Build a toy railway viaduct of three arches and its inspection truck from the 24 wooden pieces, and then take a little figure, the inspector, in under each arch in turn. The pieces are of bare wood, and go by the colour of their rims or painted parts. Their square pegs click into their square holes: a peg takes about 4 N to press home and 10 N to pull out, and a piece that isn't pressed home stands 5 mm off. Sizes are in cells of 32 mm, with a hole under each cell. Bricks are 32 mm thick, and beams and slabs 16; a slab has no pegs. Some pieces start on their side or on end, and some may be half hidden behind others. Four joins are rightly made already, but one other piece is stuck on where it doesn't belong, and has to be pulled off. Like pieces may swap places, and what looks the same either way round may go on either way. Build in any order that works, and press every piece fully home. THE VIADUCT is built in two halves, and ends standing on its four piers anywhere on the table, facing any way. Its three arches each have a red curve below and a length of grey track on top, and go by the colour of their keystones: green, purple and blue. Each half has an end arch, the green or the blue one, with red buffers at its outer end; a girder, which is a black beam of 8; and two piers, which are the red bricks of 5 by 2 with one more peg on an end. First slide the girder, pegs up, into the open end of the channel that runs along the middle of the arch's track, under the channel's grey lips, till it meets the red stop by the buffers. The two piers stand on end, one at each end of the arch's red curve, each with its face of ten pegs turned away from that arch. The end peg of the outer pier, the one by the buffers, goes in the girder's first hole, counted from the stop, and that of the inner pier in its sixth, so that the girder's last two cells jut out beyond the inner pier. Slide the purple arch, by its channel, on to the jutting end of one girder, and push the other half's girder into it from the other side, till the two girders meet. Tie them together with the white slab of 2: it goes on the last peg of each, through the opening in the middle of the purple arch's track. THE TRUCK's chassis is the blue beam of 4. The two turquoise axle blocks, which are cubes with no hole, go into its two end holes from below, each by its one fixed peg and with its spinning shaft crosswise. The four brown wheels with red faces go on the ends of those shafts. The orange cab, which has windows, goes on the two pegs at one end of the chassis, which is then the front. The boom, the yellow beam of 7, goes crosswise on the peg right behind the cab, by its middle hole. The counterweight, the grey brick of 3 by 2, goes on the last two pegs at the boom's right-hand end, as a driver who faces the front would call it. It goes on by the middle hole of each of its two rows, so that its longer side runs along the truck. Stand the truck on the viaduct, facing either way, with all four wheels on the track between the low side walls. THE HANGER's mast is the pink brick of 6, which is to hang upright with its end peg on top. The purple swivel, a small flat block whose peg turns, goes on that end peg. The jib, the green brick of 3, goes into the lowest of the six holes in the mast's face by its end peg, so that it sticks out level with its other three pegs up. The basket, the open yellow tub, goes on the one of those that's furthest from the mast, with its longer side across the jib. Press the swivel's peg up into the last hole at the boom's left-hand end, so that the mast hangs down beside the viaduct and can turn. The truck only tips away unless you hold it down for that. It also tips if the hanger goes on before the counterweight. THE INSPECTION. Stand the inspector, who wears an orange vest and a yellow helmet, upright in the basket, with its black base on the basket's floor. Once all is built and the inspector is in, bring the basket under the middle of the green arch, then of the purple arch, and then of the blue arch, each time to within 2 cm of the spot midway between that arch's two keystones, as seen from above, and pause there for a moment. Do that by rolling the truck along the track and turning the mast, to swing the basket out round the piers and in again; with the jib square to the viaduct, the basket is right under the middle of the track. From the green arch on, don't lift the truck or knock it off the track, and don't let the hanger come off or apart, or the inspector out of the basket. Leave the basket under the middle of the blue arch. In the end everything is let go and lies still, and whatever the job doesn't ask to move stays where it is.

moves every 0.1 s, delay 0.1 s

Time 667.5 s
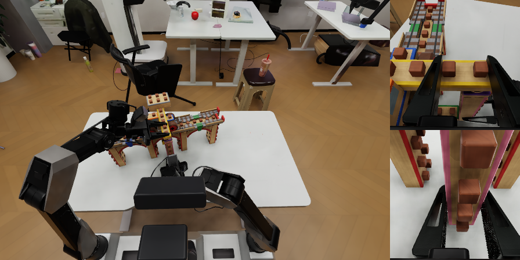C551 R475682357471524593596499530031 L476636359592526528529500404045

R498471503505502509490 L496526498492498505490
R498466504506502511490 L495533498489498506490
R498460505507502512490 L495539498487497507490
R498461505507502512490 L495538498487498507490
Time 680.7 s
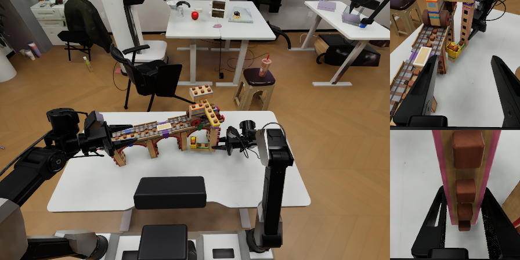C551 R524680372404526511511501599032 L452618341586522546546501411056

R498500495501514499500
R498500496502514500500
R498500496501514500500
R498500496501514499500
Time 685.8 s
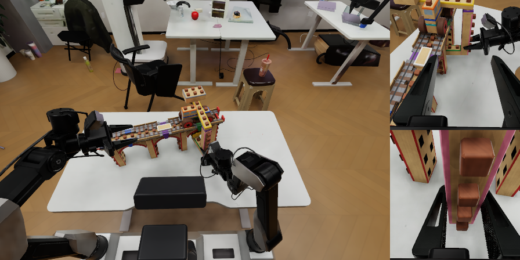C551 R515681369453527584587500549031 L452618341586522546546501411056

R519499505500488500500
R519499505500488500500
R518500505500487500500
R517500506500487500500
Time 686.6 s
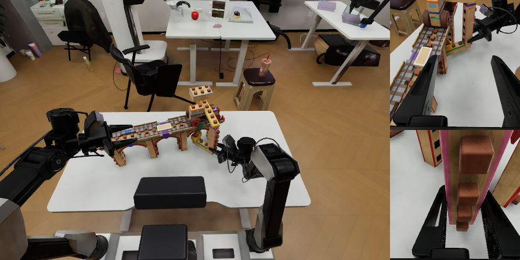C551 R523681370422527556558500582031 L452618341586522546546501411056

R504499504500486500500
R503499504500486501500
R502499503500486501500
R502500503500486500500
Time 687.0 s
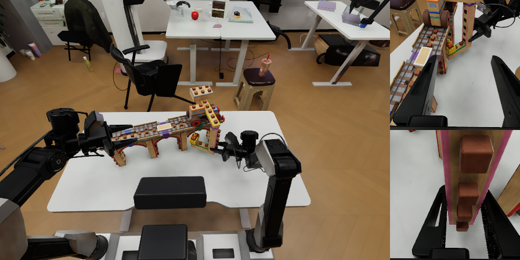C551 R523680370411527537538500592031 L452618341586522546546501411056

R502500503500486500500
R501499503500485500500
R501499502499485500500
R501499503499485500500
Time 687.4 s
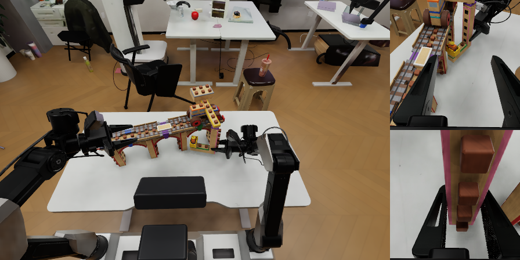C551 R524681370405527517517499599031 L452618341586522546546501411056

R500500503499485500500
R500500504499486501500
R490499501499491501500
R480499498499495500500
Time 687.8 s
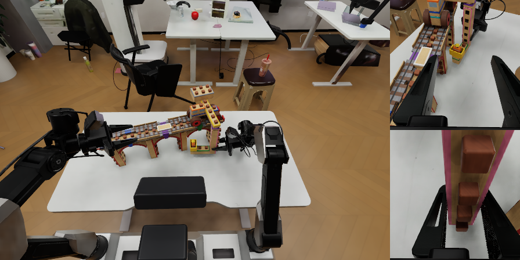C551 R523681370404527497497499600032 L452618341586522546546501411056

R471499492499497500500
R467499489
R466500487
R466500487
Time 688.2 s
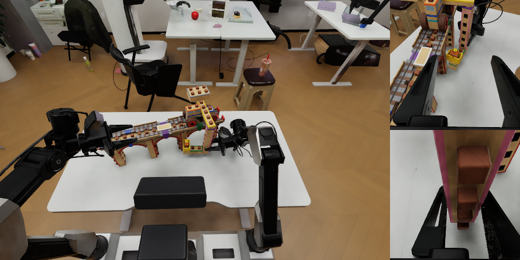C551 R512681368404527495495500600032 L452618341586522546546501411056

R467500487
R467500487
R467500487
R467500487
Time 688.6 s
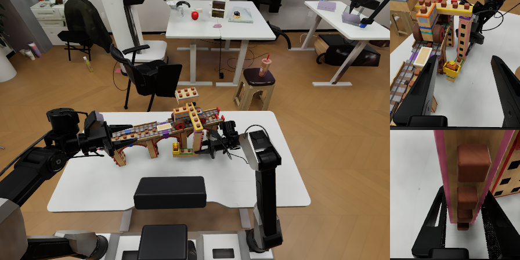C551 R501681364404526495495501600032 L452618341586522546546501411056

R468500488501499499500
R470500489501500500500
R483500493501507500500
R494500496501513500500
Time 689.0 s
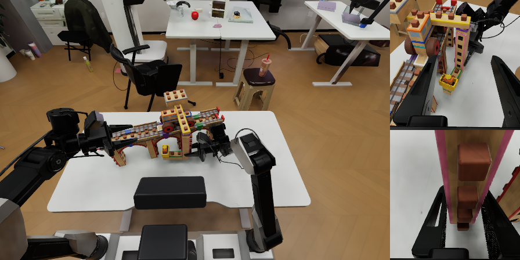C551 R488681361404527498498500600032 L452618341586522546546501411056

R501500497500515500500
R501500497500514500500
R501500497500515500500
R500500497500515500500
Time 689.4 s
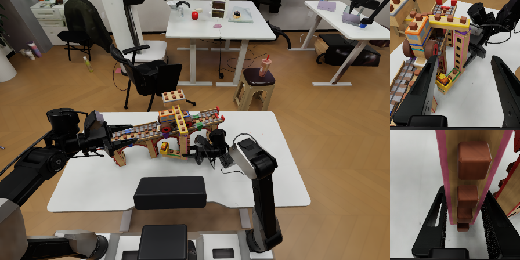C551 R489680361406527520521500598032 L452618341586522546546501411056

R500500497500515500500
R500500497500515500500
R498500496500514500500
R496500495500514501500
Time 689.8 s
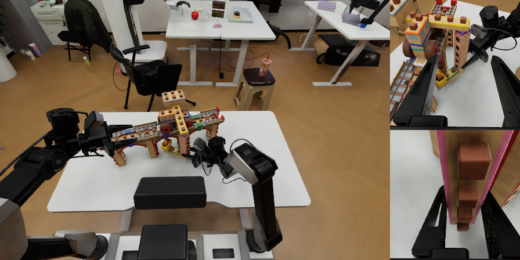C551 R489680362412528539540500591032 L452618341586522546546501411056

R494500495500514501500
R492500494500514500500
R490501493500514500500
R488501493500514500500
